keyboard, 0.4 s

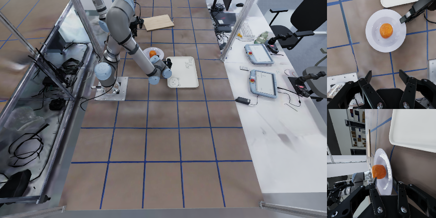R -58 954 1044, -33 37 87, 13 93 -35, 50. L -242 829 1166, 0 100 0, -13 0 -99, 81. Camera 1005, 1 88 48, 100 -2 0

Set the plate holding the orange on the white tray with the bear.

R> x40
